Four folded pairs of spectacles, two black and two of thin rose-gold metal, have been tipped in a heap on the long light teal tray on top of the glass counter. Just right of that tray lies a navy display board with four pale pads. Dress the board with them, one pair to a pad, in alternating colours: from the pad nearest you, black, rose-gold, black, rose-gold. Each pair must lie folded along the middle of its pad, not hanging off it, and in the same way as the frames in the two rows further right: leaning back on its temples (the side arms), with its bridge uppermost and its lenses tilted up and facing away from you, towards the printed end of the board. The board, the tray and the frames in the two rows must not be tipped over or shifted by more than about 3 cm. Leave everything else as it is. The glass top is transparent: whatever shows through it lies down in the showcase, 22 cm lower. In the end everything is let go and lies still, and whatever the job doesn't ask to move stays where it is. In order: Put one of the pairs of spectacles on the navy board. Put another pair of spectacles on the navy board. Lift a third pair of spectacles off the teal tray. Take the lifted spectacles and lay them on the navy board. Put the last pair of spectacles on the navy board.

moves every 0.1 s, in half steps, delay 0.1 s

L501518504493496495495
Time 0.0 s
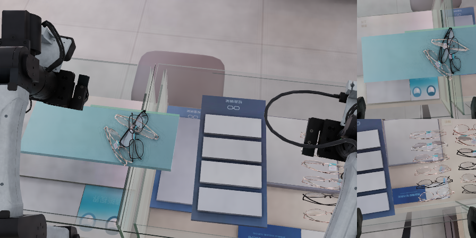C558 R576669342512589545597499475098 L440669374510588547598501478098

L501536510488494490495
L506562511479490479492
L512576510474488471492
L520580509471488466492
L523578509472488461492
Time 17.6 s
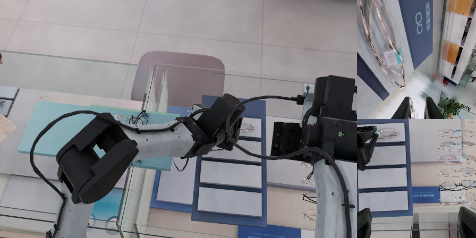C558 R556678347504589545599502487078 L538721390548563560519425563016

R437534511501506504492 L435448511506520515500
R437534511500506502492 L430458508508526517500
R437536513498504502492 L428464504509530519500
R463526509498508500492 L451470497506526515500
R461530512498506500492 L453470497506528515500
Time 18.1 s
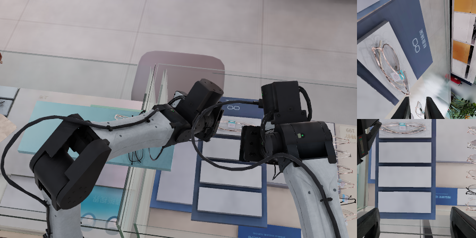C558 R541684349499590544599505491063 L524716393545568557534428560016

R449534513498504500493 L445470496506530517500
R435540515498502500500 L432466502509532519500
R434544515498502500500 L428462502511532519500
R434544515498502500500 L429464500509534521500
R435542515498502500500 L431468498509536521500
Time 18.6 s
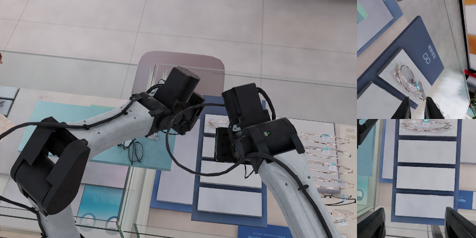C558 R526691352495590544600507496056 L510714394542575551552434554016

R435542515498502500500 L431466500509536521500
R435542515498502500500 L432460502511536521500
R434542515498502500500 L436456505513538518500
R434540517498502500500 L439448511517538518500
R432536520500500502500 L439440513516538516500
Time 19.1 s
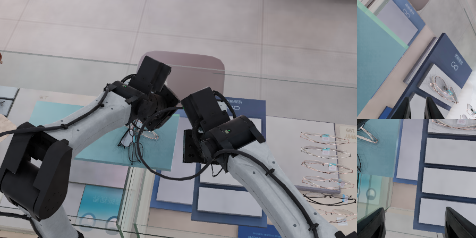C558 R510699356491590542600510501056 L493715393535583542571447545016

R430530522502500502500 L439438515518538516500
R428528522502500502500 L440436517518538516500
R425526525503500504500 L439440515519538518500
R423520529505500505500 L439440515519538518500
R421516529507498505500 L438446517517536518500
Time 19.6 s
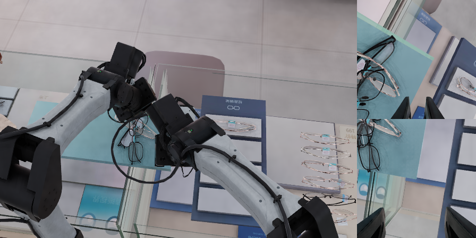C558 R495708358487591539599512505056 L477711394530588537585458531016

R419516528505498505500 L438450517517536518500
R419518526505496505500 L436456519515536518500
R445506522505500505500 L460462514514530512500
R445508522505500505500 L458464516512530514500
R435510527505500507500 L445468514508532517500
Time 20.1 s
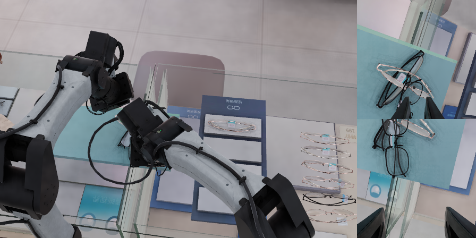C558 R482714361484591538599514509056 L465708396524591535594469516016

R427518528505498505500 L436468519509532519500
R452530533501500504500 L428470520511534521500
R476530544501504504500 L426470519510538525500
R490524544501506506500 L432470518509534523500
R497514539501506504500 L436470521511534521500
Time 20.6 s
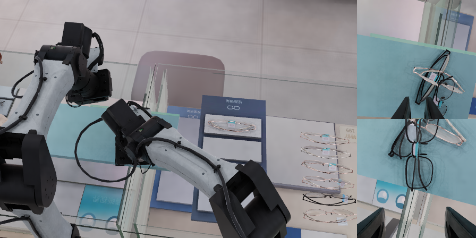C558 R473722366482591537598515510056 L450704397518593532598481500016

R501508532501506504500 L442474518511530521500
R498502527503504504500 L444476518511526519500
R497500525503504504500 L454476515508522517500
R497498523 L459478512508520513500
R497498521 L473480512507514509500
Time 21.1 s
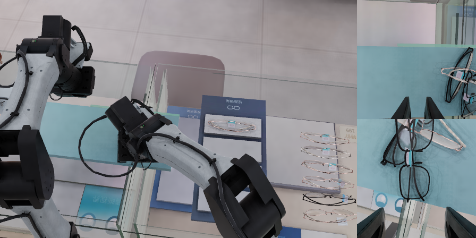C558 R474725368483592536598516508056 L440702399513593533599492486016

R495494519505504503500 L477482509505512509500
R495492519 L479482511505510507500
R496492517 L475482512505510507500
R496494517 L473482512507508507500
R498494514 L475482510507508507500
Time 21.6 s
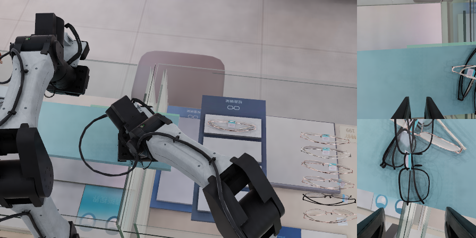C558 R474725370482591537598516508056 L437702400510594534598496480016

R499496510 L477480509505508505500
R501498506 L483480510505506505500
L489482510507504503500
L493486507
L493486507
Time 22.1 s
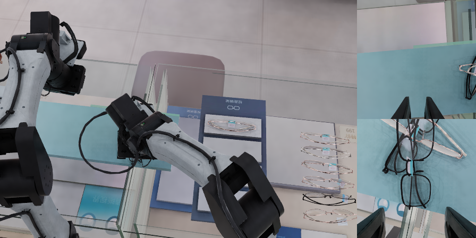C558 R473724371481591538598517507056 L435701401509594534598499478016

L493486507
L493486507
L495486507
L497488507
L499492504
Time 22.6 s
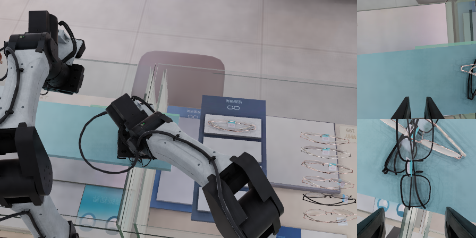C558 R474724371482591538598517507056 L434700401509593535597499477016

L500494502
hold
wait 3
R498508500
R496516503
R495532505496500499500
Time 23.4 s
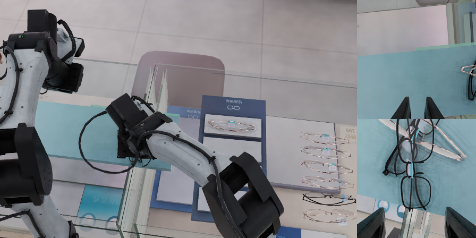C558 R473724372481590539598518507056 L434700401509593536597500477016

R496542503493500497500
R496540503495500497500
R493530505
R495522505
R496522503496498499500
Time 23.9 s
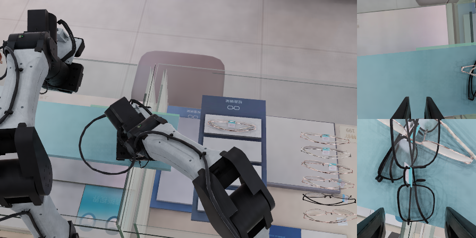C558 R472731373482591537598516507056 L434700401509593536597500477016

R498520502
R496516503
R496514501
R494514503
R494510501
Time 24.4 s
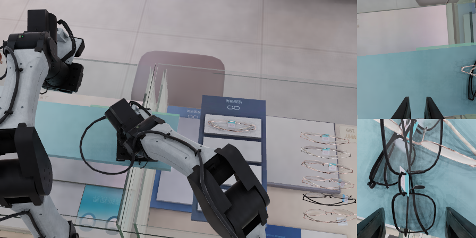C558 R472735374483592536599516506056 L434700401509593536597500477016

R496508499
R496502499
R496500499
R496500499
R496500499
R495500497
R497500496
R497500496
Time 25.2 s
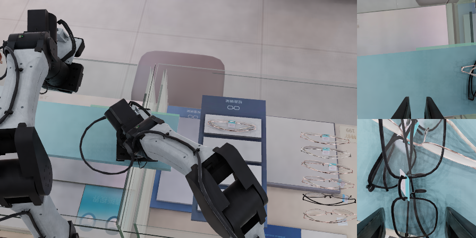C558 R471736374483592536599516506056 L434700401509593536597500477016

hold
hold
hold
R500500500500500500495
R500500500500500500495
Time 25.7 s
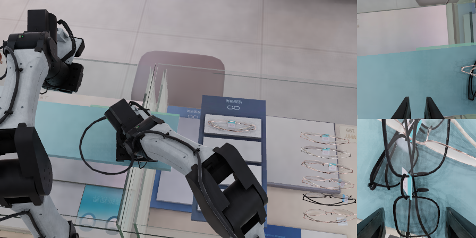C558 R471736374483592536598516507053 L434700401509593536597500477016

R502500500500500500492
R500500500500500500492
R500500500500500500492
R502500500500500500492
R502500500500500500492
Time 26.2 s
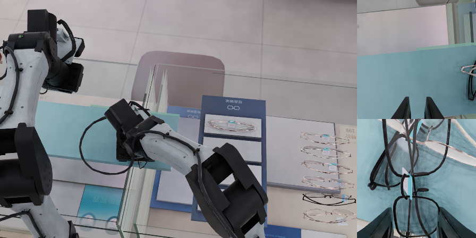C558 R471736374483592536598516507039 L434700401509593536597500477016

R500500500500500500492
R502500500500500500492
R502500500500500500495
R502500500500500500495
R502476498500500500506
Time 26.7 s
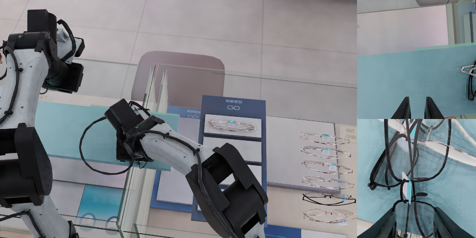C558 R471736374482592535598516507035 L434699401509593536597500477016

R503454495
R503426495
R498400502507500505500
R493386507509502509500
R491382511511502509500
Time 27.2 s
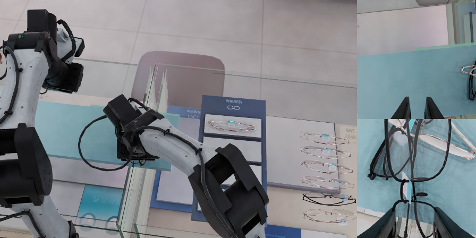C558 R473729372486594531599513507035 L434699401509593536597500477016

R490402512509500509500
R493424509507502507500
R497446505507502505500
R498460502507500505500
R500468500505500503500
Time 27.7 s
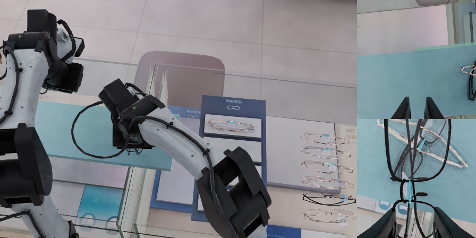C558 R471720374484593533599514507035 L434699401509593536597500477016

R500468500505500503500
R500468500505500503500
R498468500505500503500
R498470500505500503500
R498474500505500503500
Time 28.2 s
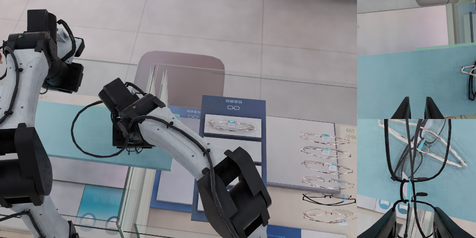C558 R471718374484593534599515507035 L434699401509593536597500477016

R500480500
R500492500
hold
R500504498
R500504498
